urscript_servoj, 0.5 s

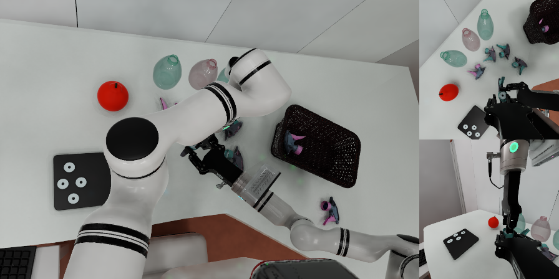R joints 8 93 20 93 88 27 125, 332 -27 145, 71 64 -31, 67 -74 0, 31. L joints -93 -113 -63 -43 -67 92 171, 344 -17 173, -1 0 -100, -75 -66 1, 33. Camera 158 207 861, 24 -35 -91, -10 -94 34
servoj([0.1450, 1.6291, 0.3553, 1.6306, 1.5293, 0.4672, 2.1877]) # right
rq_move(127) # right
servoj([-1.6168, -1.9664, -1.0969, -0.7427, -1.1609, 1.6015, 2.9779]) # left
rq_move(120) # left

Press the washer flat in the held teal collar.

rq_move(255) # right
servoj([-1.6032, -1.9750, -1.0883, -0.6941, -1.1524, 1.5659, 3.0164]) # left
rq_move(122) # left
